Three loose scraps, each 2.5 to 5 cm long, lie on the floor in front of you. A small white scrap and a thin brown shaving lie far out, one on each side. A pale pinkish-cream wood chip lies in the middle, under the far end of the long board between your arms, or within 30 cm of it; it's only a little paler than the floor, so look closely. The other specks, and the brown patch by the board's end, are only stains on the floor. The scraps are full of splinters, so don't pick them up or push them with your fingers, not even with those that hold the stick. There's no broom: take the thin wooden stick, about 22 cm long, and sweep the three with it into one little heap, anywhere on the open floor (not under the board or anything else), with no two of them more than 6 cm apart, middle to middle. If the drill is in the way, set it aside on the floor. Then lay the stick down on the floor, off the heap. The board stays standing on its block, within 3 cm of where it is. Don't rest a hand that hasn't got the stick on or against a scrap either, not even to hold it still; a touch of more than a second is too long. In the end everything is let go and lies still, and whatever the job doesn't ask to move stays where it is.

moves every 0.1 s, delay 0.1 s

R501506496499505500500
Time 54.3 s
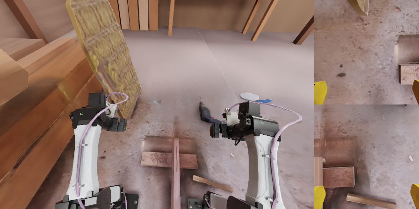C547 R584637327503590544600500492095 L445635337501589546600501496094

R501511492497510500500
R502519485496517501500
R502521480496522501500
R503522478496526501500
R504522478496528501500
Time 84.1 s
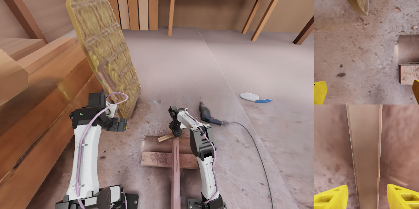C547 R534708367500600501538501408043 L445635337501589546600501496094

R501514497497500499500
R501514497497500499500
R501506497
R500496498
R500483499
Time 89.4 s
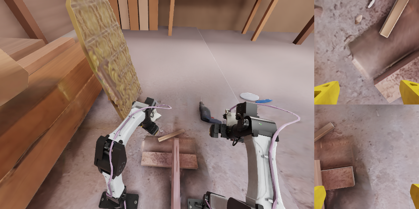C547 R586637326508590543599499485094 L493672354513598513576498435061

R495500507502493501500 L533526514496517506495
R496501508502495502500 L533526511496517506500
R497501508501496502500 L532527508495517507500
R498502508501497502500 L531527505495517507500
R498502508501497501500 L530527502495516507500
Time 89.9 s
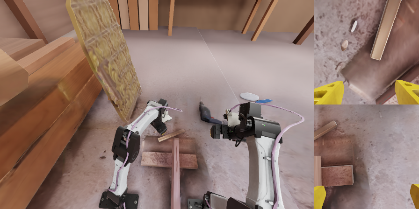C547 R585637325505590544599499490094 L506682360510599508562500422056

R500502507 L526526499495515507500
R501502507 L522523498495513507500
R501502506 L517519497495511507500
R501502504 L511515496495509506500
L507513495495508506500
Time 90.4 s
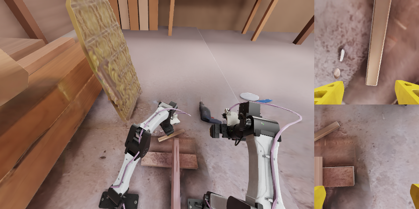C547 R584637327503590544600500492094 L518690363507600505549501413056

L505512494495507506500
L505512494496506505500
L504513493496505505500
L503513492496505505500
L504512494496505505500
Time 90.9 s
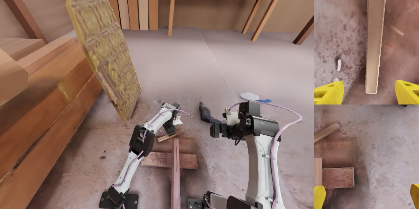C547 R584637328504589545600500492094 L522693363504600503543501410056

L504512495496505505500
L503510494496504504500
L499509493496503504500
L497507492496502504500
L497507493496502504500
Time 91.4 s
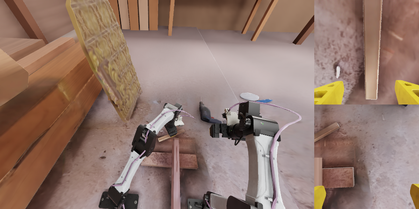C547 R584637328503590544600500492094 L524694363503600503541501409056

L497507493496502504500
L498507494496502503500
L498507494497502503500
L498504495498501502500
L499501497
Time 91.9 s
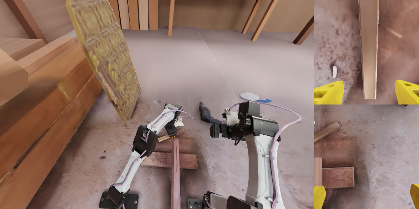C547 R584637328503590544600500492094 L524696362501600500539500408056

hold
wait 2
L498510499
L498520498
L498530499
L502530504503500498500
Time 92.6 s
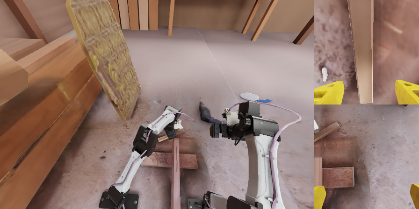C547 R584637328503590544600500492094 L522702359497600496539497408056

L506521509505500496500
L508512512506500495500
L508508511506500495500
L505509508504500496500
L504506506503500497489
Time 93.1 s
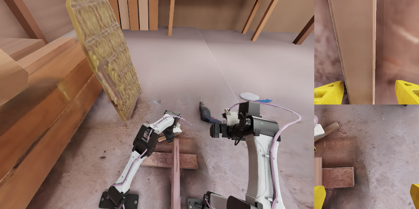C547 R584637328504590544600500492094 L522711359498600497539498408056

L503504505503499498489
L503504503501499497487
L504504500500499497492
L503504500500500497488
L503505500500500498491
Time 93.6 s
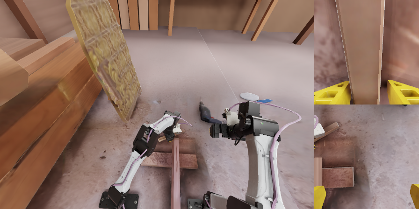C547 R584638328504590544600500492094 L522711361498600499539500408036

L503505500500499498477
L502505500500499498481
L501505500499500499489
L501504500499500499489
L501505500499500499489
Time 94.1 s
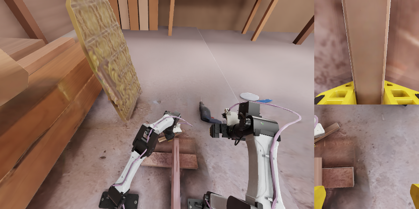C547 R584637328504590544600500492094 L522711361499600500539500408023

L501495500
L501486500
L501475500
L503465501
L501468502
L499476500
L497485498
L497486499
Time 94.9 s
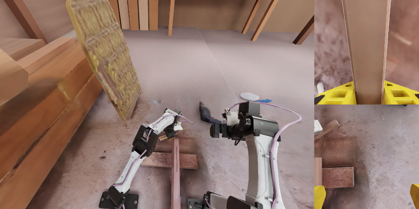C547 R584637327504590544600500492094 L523706361500600499539499408023

L498486501
L499486502
L500487502
L500490502
L499493501
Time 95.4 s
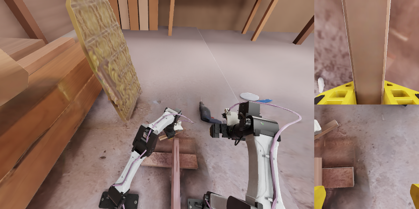C547 R584637327504590544600500492094 L523704361500600498539498408023

L499494501
L500495502
L500495502
L500495503
L500495502
L501495502
L501495502
L501496502
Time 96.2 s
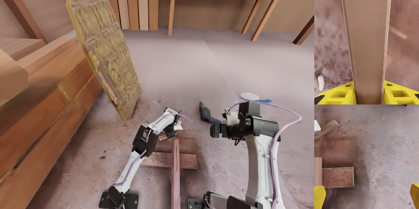C547 R584637327504590544600500492094 L523704360499600498538498408023

L501497502
hold
hold
hold
hold
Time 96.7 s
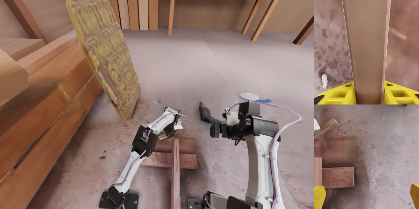C547 R584637327504590544600500492094 L523703361500600499538499408023

hold
L487500494500494500490
L474499488500489500490
L463498481500484500490
L460497485501480499490
L463499489502479499490
L464503488502479499490
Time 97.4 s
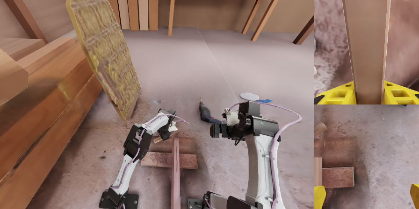C547 R584637327504590544600500492094 L511700354499600498550499413023

L464505485501479500490
L465506485500480500490
L464504485500479500490
L463505483501478500490
L465505483500479500490
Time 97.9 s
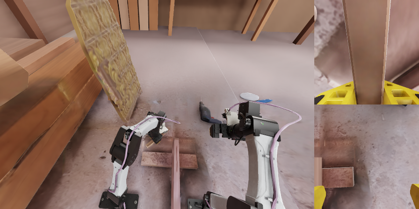C547 R584637327504590544600500492094 L497698347500600499568500427023

L465505481500479500490
L464506481499478500490
L466507480499480500490
L465507479499479500490
L464507477498479500490
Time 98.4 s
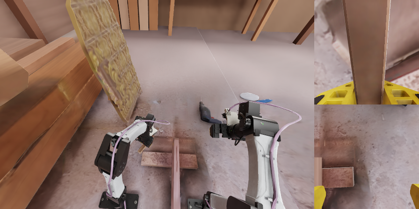C547 R584637327504590544600500492094 L482697340501600501584500446023

L467508479498480501490
L466508478498480501490
L465508477498479501490
L468509477498481500490
L467508477498480500490
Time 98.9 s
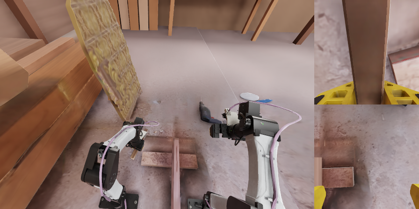C547 R584637327504590544600500492094 L468696332501600502595500467023

L466509475497480500490
L468509476497481500490
L467509476497481500490
L467510474496480500490
L470510475496482500490
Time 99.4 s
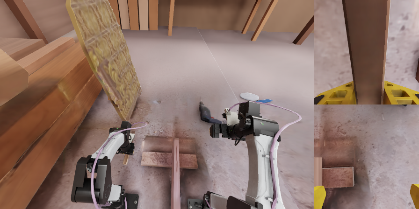C547 R584637327504590544600500492094 L453696324500600504600500494023

L469511474496482499490
L468510473496481499490
L470511474495483499490
L470510474495484499490
L470511473495484499490
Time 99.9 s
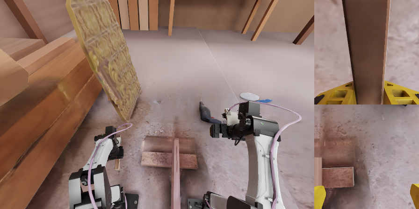C547 R584637327504590544600500492094 L440696318499600505598500518023

L472511473495485498490
L472511472496485498490
L471511471496485498490
L474511473496487498490
L476511475496488497490
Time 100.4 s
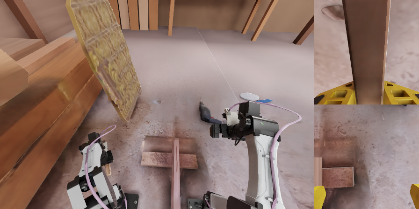C547 R584637327504590544600500492094 L426697309498600504591500542023

L480511478497489497490
L481512480497490497490
L485512483496492496490
L491512488496495496490
L493514492497496497490
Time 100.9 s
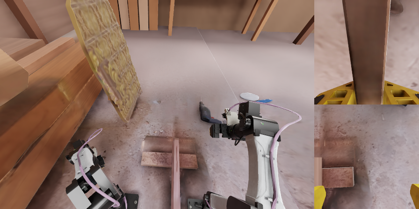C547 R584637327504590544600500492094 L416698301499600502582500557023

L494514494498497498490
L494515495498497498490
L496517494498497497490
L498518493497497497490
L499519492497497497490
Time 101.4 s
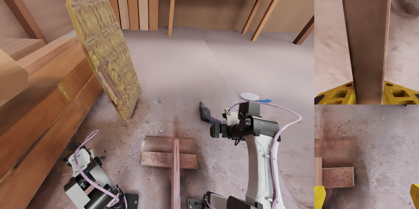C547 R584637327504590544600500492094 L413699300497600503580500560023

L499519492497497496490
L501517493497498496490
L503514494497499496490
L505512495497500497490
L505512495497500496490
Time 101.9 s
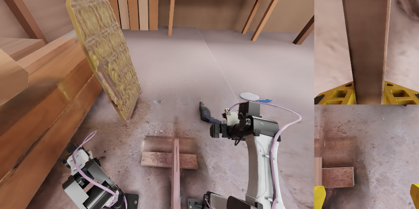C547 R584637327504590544600500492094 L411701300497600503579500562023

L506512495497500496490
L506512495497500496490
L505510495498500497490
L503506497
L500502499
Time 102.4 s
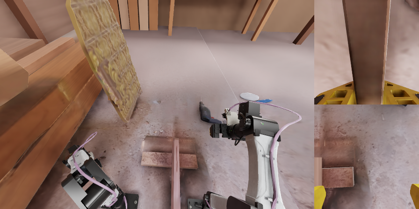C547 R584637327504590544600500492094 L412704299500600500579500561023

hold
hold
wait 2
L501507499499500500505
L501514499
L503517501500500500514
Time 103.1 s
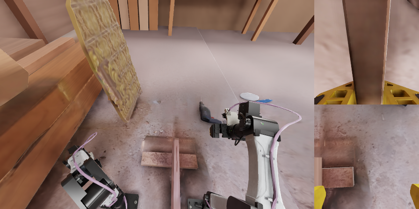C547 R584637327504590544600500492094 L412705298500600500579500562023

L504516505
L507507511501501501496
L510501514501501501489
L515498516501500501494
L518498516
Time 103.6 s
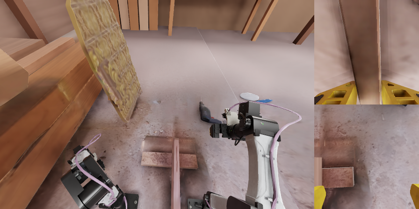C547 R584637327504590544600500492094 L415709300500600499581500559025

L523498518501492500500
L526498519501486500500
L531501524501481500500
L533504527501478500500
L533504531501477499500
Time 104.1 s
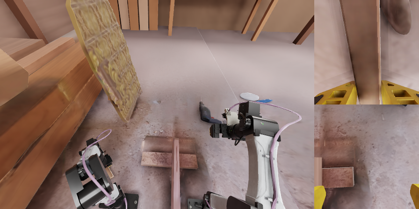C547 R584637327504590544600500492094 L425710309499600499576502565025

L532503532501477499500
L529500537502480499500
L527496543503483500500
L526496544503487500500
L527496544503491500500
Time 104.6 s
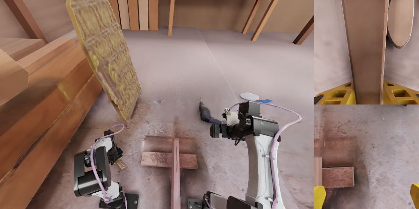C547 R584637327504590544600500492094 L436711320499600497566502575025

L527497542502495500500
L527497541502499500500
L528497540501503499500
L529497538500507499500
L530497535500513499500
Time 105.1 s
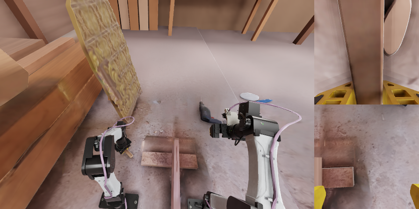C547 R584637327504590544600500492094 L447711337499600500567500574025

L531498531499518499500
L529499526499522500500
L528499522498525500500
L526498518498527500500
L526498515498528500500
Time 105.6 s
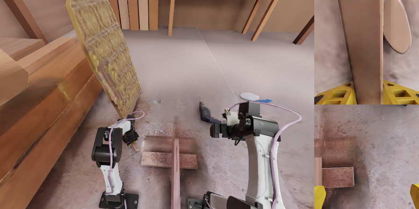C547 R584637327504590544600500492094 L458711350500600502583499556025

L526499513498529500500
L527499511498530500500
L531499510498530500500
L534499509498530500500
L539500506498529500500
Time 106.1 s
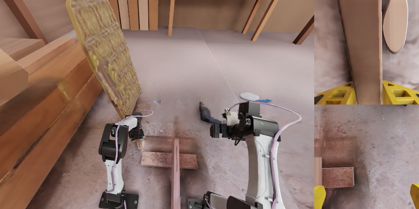C547 R584637327504590544600500492094 L468711357499600502598501521025

L542500504498527500500
L540501501498522500500
L538501499498518499500
L532501497498513499500
L527500497498510499500
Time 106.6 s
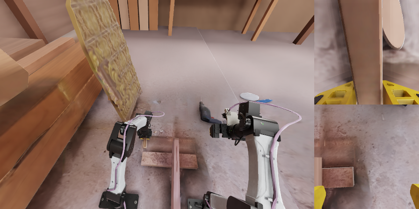C547 R584637327504590544600500492094 L482711359499600502600501494025

L524500497498507500500
L523500497498506500500
L523500496498504500494
L522500495498503500494
L522501495498502500488
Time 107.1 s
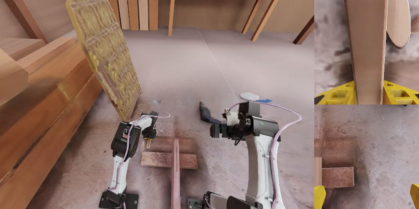C547 R584637327504590544600500492094 L489711359499600502599501487024

L521501495498501500488
L506493497498500499489
L492486499
L478484498498498500490
L471482497498497500490
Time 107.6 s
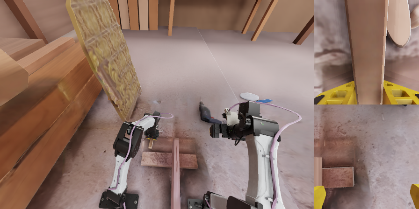C547 R584637327504590544600500492094 L492711358500600501599500484023

L469481496499496500490
L478482495
L485484495501499500490
L489486496
L489487496501499500490
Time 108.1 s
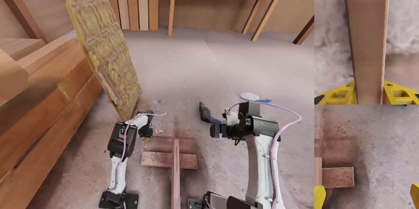C547 R584637327504590544600500492094 L482708358500600499599500489023

L488487497
L489487498
L491487498501499499490
L492487498
L491488497
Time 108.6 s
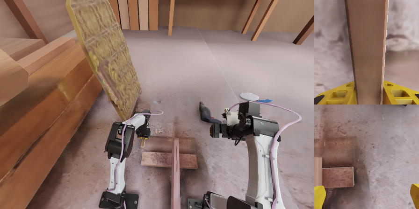C547 R584637327504590544600500492094 L478707358500600499600500491023

L494488496
L498488497
L501488497
L501489498
L501489498
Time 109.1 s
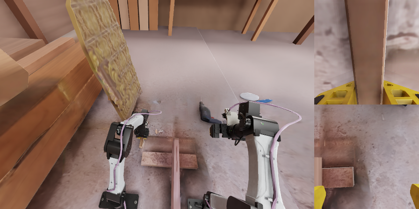C547 R584637327504590544600500492094 L475707357500600499600500492023

L501489498
L501490498
L501494498
L501498498
L501501498
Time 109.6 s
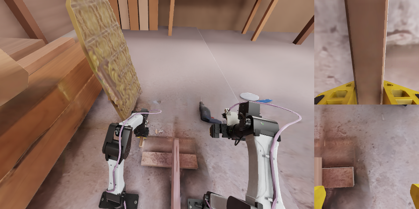C547 R584637327504590544600500492094 L475704357500600501600500492023

hold
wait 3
L500507501
L500513501
L500516501
L501517503
